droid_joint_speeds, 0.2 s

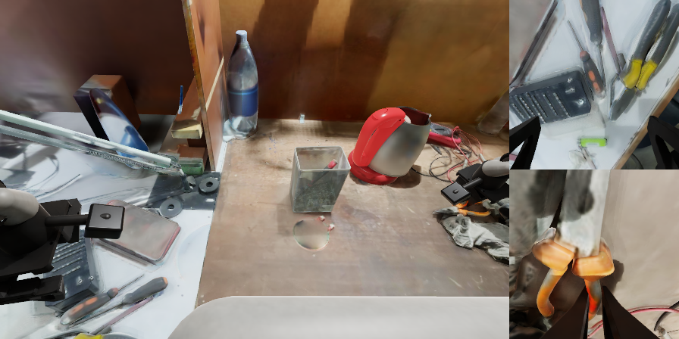R joints -39 61 -45 -61 -36 -25 -55, 475 -515 13, 5 -16 -99, 95 32 0, 11. L joints -106 111 -115 -134 -6 30 -68, 226 349 181, -1 5 -100, -97 -26 0, 89. Torso joints 640. Base. Camera 66 61 557, 70 0 -72, 0 -100 0

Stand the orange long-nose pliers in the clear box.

[-0.07, 0.04, -0.19, -0.31, 0.20, 0.24, -0.10, 1.00, 0.00, 0.00, 0.00, 0.00, 0.00, 0.00, 0.00, 0.00, 0.000, 0.000, 0.000, 0.00]
